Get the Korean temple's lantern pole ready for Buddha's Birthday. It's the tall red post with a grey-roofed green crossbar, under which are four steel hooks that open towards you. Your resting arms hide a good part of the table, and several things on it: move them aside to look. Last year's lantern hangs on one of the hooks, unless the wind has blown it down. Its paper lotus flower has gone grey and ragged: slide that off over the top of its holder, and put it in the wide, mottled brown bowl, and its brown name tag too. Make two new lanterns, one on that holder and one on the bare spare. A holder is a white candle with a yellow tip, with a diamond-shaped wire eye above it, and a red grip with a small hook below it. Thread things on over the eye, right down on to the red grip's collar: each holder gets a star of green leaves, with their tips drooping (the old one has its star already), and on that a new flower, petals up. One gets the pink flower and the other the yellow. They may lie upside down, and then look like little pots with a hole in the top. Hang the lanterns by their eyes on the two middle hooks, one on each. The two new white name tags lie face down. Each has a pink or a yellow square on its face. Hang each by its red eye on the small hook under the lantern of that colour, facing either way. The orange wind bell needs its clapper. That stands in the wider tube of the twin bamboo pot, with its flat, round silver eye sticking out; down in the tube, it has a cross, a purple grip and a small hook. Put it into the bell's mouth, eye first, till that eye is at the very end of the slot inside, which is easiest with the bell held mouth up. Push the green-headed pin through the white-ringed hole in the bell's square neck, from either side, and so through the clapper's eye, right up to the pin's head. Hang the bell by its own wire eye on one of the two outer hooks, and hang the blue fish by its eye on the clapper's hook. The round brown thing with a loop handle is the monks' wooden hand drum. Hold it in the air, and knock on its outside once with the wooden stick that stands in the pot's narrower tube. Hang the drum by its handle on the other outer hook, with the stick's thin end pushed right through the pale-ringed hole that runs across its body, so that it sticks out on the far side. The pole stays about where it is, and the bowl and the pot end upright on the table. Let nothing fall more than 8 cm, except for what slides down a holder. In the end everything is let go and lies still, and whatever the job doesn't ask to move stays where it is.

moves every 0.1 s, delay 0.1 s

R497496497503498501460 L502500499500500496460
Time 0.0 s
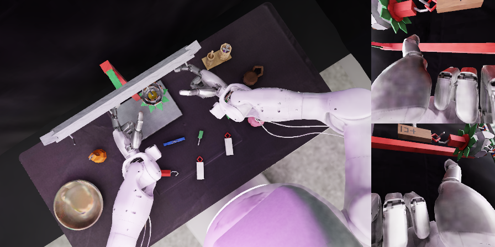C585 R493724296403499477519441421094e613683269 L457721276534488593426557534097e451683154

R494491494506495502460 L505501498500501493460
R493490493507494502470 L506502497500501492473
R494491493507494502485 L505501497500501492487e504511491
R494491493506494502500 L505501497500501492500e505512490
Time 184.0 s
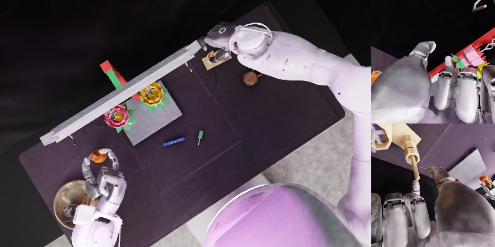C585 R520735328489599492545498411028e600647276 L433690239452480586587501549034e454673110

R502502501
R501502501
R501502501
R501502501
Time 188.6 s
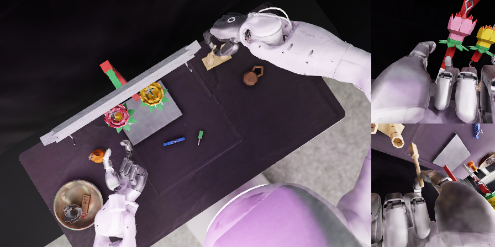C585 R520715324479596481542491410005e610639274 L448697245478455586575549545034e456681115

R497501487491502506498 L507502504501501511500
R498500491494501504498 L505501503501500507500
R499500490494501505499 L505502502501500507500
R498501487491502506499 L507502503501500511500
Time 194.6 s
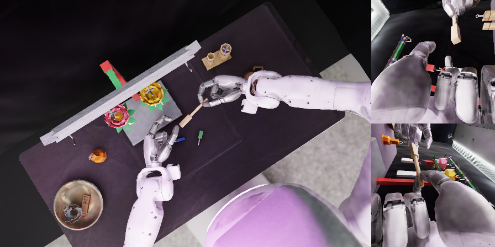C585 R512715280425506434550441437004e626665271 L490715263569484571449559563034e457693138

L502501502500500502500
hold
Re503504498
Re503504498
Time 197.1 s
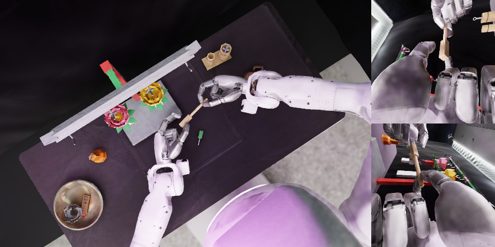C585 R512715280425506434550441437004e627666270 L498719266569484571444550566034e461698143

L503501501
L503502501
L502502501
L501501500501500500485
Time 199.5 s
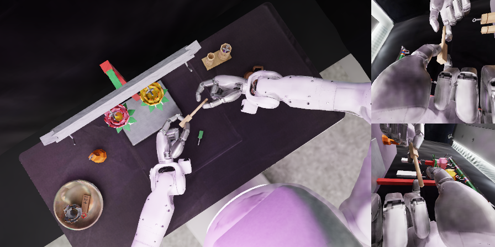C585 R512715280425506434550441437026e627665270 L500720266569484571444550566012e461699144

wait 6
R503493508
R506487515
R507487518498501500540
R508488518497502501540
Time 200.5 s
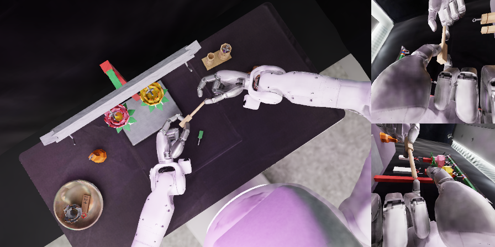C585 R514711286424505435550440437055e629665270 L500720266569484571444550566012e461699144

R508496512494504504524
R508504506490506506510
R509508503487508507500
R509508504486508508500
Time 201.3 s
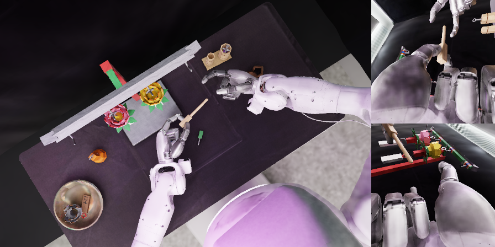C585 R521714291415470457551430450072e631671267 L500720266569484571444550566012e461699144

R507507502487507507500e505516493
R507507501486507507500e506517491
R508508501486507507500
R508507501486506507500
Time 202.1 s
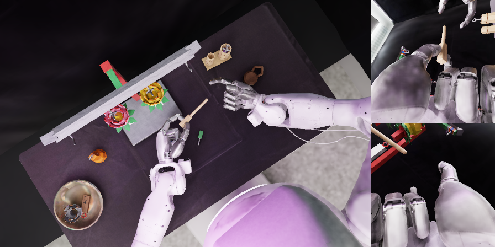C585 R527719293419442494557424470072e634679263 L500720266569484571444550566012e461699144

R509508501486507506500
R508506500486506506500
R507507500486506506500
R508507501486506506500
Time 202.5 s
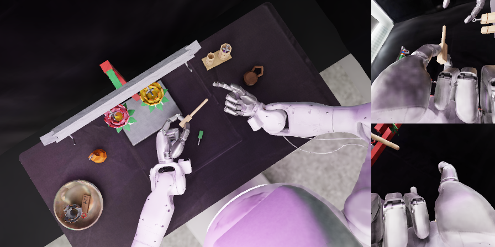C585 R531723293425436516561423480072e636683260 L500720266569484571444550566012e461699144

R508506501486506506500e507509491
R508507501486506505500e508509489
R508509500485506505500
R508507501485506506500
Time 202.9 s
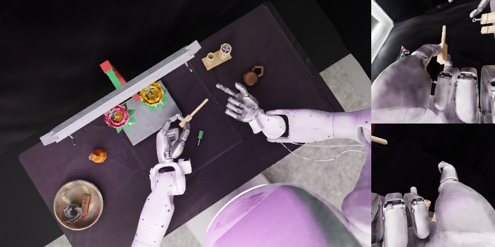C585 R535726294433436538566426491072e638686257 L500720266569484571444550566012e461699144

R509507501485506505500
R509507501485506505500
R508507501486506506500
R508507501486506506500e506504492
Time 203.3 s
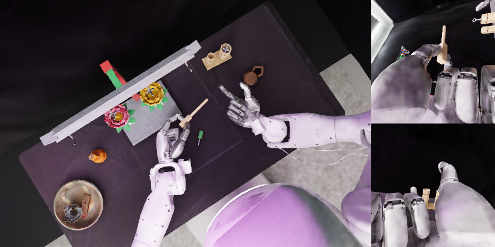C585 R539729295443442558572431501072e640686256 L500720266569484571444550566012e461699144

R509508502485505506500e507503492
R510509502485505505500
R509507502486506505500
R509507502486506506500
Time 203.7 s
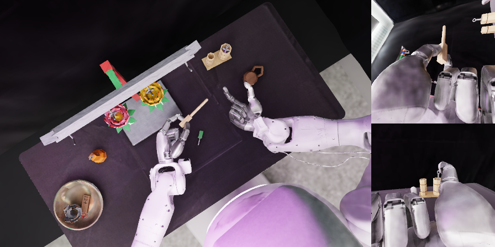C585 R543733296453453575578438509072e642686254 L500720266569484571444550566012e461699144

R509508502486505507500
R509508502486505506500
R510508502485505506500
R510508503486505507500
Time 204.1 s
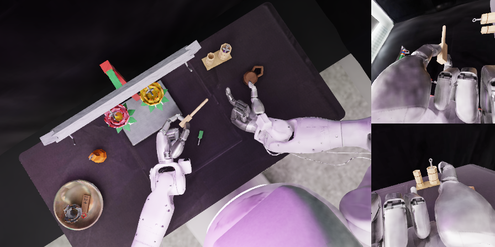C585 R548737297465469589585450516072e644685253 L500720266569484571444550566012e461699144

R509508503486506507500
R509508503486506507500
R510508503486505507500
R510509503486505507500
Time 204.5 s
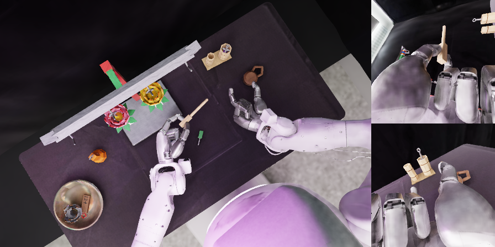C585 R551740299475485596591462518072e646683252 L500720266569484571444550566012e461699144

R505505502493503504500
R505504502493503504500
R508507503488505507500
R505505502492503504500
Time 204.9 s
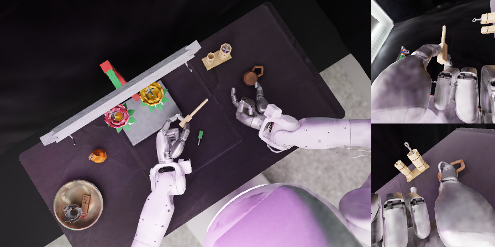C585 R555743300482498598595473517072e647682252 L500720266569484571444550566012e461699144

R505505502493502504500
R507507503489504507500
R506505502492503505500
R505505502493503504500
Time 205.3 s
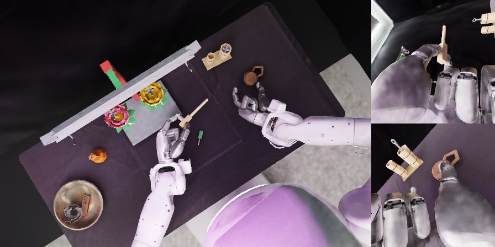C585 R557746301486509599597482516072e649680251 L500720266569484571444550566012e461699144

R506506503491504505500
R505505503492504505500
R505505503493503505500
R505505502493503505500
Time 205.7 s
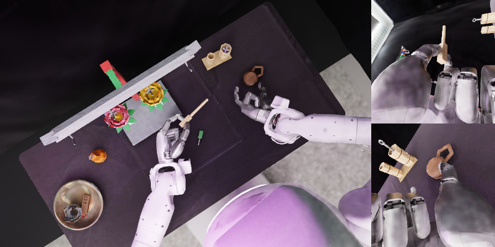C585 R559748302490521597599491512072e650679251 L500720266569484571444550566012e461699144

R505504502494503504500
R504504502494503504500
R502502501497502503500
R502502501497501502500e503504494
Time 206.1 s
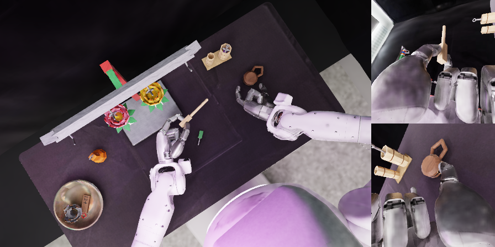C585 R561750303493528596600497508072e651678250 L500720266569484571444550566012e461699144

R503503502496502503500e504505493
R503504501495502503500
R502503501496502503500
R502503501497502502500
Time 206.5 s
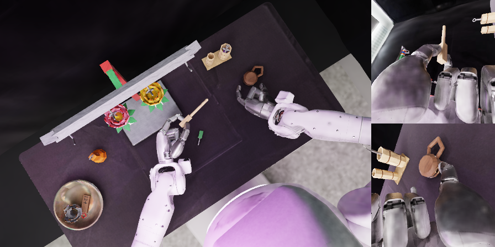C585 R562751304494534594600502506072e652679249 L500720266569484571444550566012e461699144

R502503501497501502500
R501501501497501502500e503505493
R501502500497501502500
R502503500497501502500
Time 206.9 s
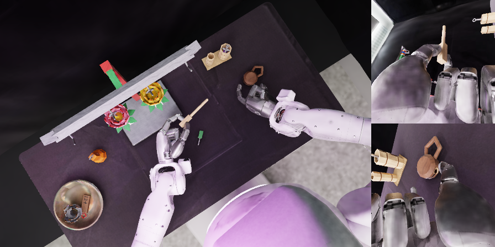C585 R563752304495538592600505504072e653681246 L500720266569484571444550566012e461699144

R502503501497502502500
R502503500496502502500
R502503500496502503500
R502504501496502503500
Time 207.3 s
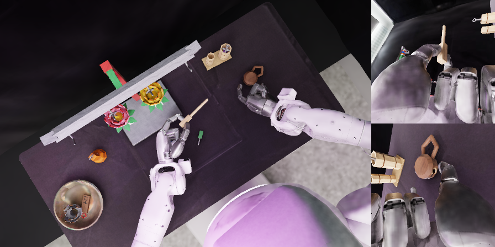C585 R563753305496542591600509501072e654684243 L500720266569484571444550566012e461699144

R502504501496502502500
R502502500497501502500
hold
hold
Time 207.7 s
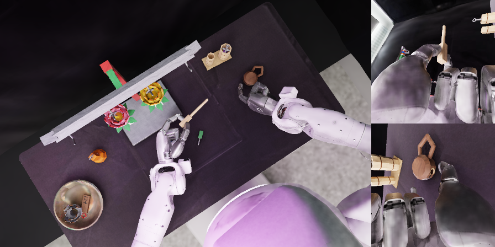C585 R564754305496546589599512499072e654687239 L500720266569484571444550566012e461699144

hold
hold
R500503503
R500505506500500499500
R499504507
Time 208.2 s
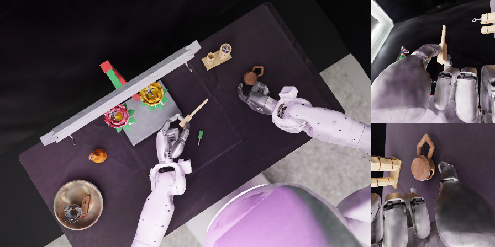C585 R564755306496546589599511498072e654689238 L500720266569484571444550566012e461699144

R499503506501499500500e497516487
R500503505e497519484
R500503502
R499501503
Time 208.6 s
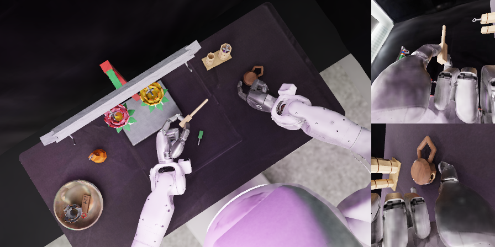C585 R564756308496546589599511499072e652694235 L500720266569484571444550566012e461699144

R500502504e496513489
R500502504e494516486
R500503502
R500502503
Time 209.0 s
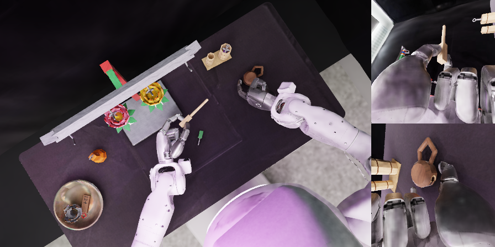C585 R564757310496546589599511499072e651698231 L500720266569484571444550566012e461699144

R499501503e494512490
R499501503e493515487
R500502501
R500501502
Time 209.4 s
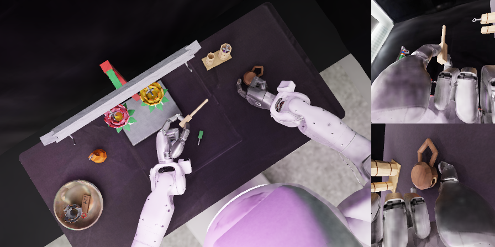C585 R564758311496546589599511499072e648702228 L500720266569484571444550566012e461699144

R500501503
R499501503e493511491
R499502503e491513488
R500503502
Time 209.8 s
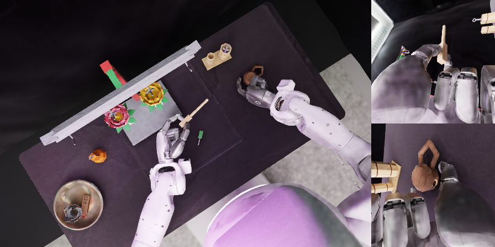C585 R564758312496546589599511499072e647704227 L500720266569484571444550566012e461699144

R500501503
R500501503
R500501502500499499489e495506495
R500501501500499499489e496506494
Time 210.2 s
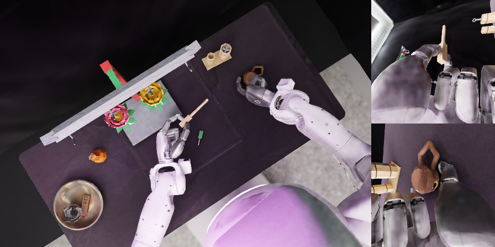C585 R564759313495546589599510500068e646706226 L500720266569484571444550566012e461699144

hold
hold
hold
hold
R500499500500500500471
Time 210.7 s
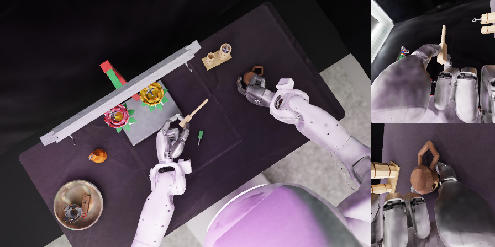C585 R564759313495546589599510500063e645707225 L500720266569484571444550566012e461699144

R500499500500500500471
R500500500500500500483
R500500500500500500483
R500500500500500500483
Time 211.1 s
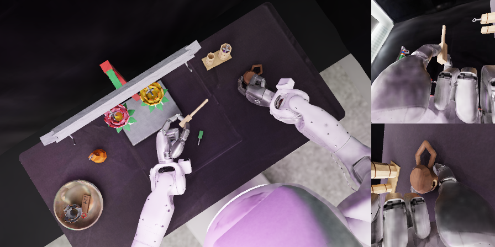C585 R564759313495546589599510500053e645706225 L500720266569484571444550566012e461699144

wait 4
R500491500
R500482500
R500480500
R500481500e501501495
R501490500e498504494
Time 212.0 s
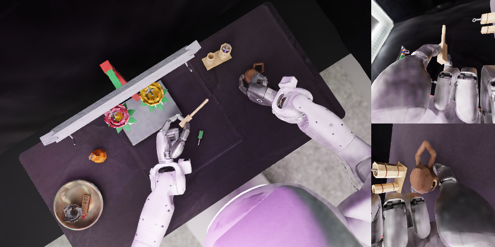C585 R564751313495546589599510500053e646705225 L500720266569484571444550566012e461699144

hold
hold
hold
R495496499502499499490e500499502
R484487495508494496490e503494509
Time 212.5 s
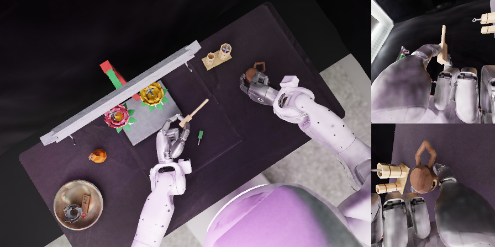C585 R563750313495545589600509501053e647705225 L500720266569484571444550566012e461699144

R473476490514488493490e506487517
R465468482520483490490e508481524
R461464472524479490490e510475527
R463464462525477491490e510471528
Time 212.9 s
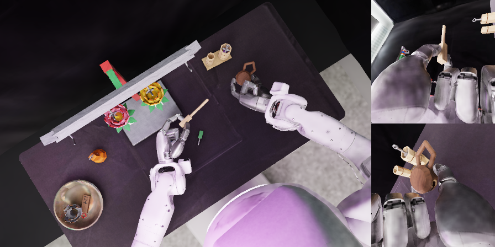C585 R548736304475519595596492527053e649697233 L500720266569484571444550566012e461699144

R469466454525477492490e510467526
R477470450523478494490e509466523
R485475450520480496490e508467519
R492480455516483498490e507470514
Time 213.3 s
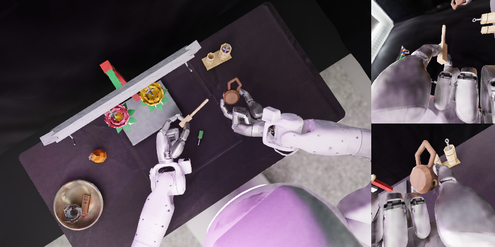C585 R537723282445490583581470550053e653685243 L500720266569484571444550566012e461699144

R497486465511487499490e505477509
R500492479506493499490e503486504
R501497493e501495501
hold
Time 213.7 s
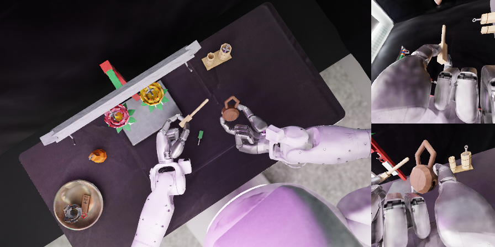C585 R536719272435483574574463556053e655677246 L500720266569484571444550566012e461699144

hold
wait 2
R496500500502498501490e498504501
R484501497507494502490e491514503
R469502491512490503490e482524506
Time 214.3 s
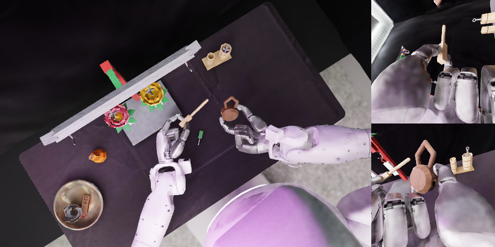C585 R533719272432478570572461557053e652680247 L500720266569484571444550566012e461699144

R459502484516485503490e474528510
R455502477518483502490e470525513
R460502476516484501490e471519513
R474501483510489501490e480510509
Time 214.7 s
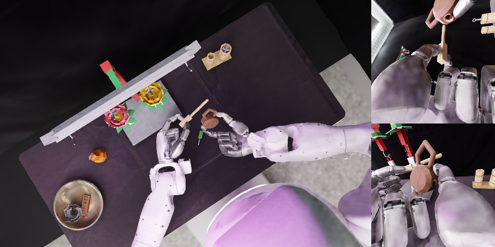C585 R515721263419461544559448561053e643689250 L500720266569484571444550566012e461699144

R490500494504496500490e492504504
R498500499
hold
hold
